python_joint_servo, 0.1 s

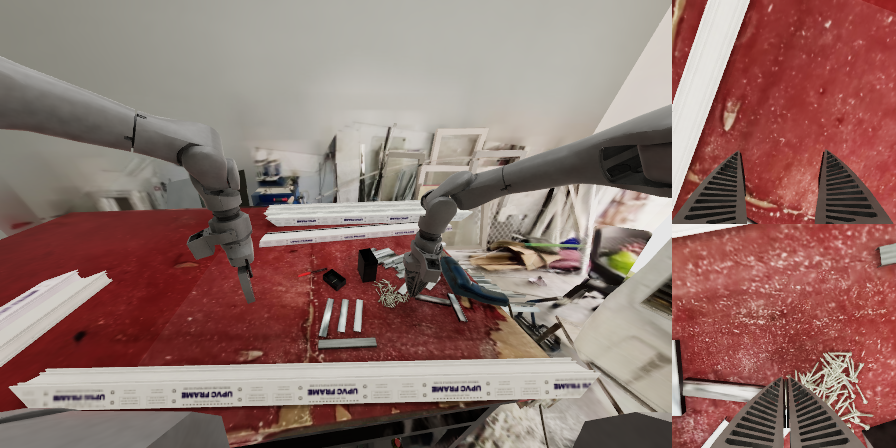R joints 44 -45 -139 -93 -10 37 48, 352 -237 57, 1 1 -100, 15 99 1, 2. L joints -69 52 148 -118 109 -59 35, 295 290 153, 0 0 -100, 91 41 0, 91. Base. Camera -106 26 595, 87 1 -49, 1 -100 0
right.servo_j([0.770, -0.777, -2.432, -1.625, -0.181, 0.653, 0.844])
right.gripper.move(0.002)
left.servo_j([-1.206, 0.904, 2.577, -2.052, 1.910, -1.030, 0.605])
left.gripper.move(0.091)
base.move(0.000, 0.000, 0.000)

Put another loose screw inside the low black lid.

right.servo_j([0.758, -0.733, -2.414, -1.639, -0.121, 0.565, 0.881])
right.gripper.move(0.000)
left.gripper.move(0.092)
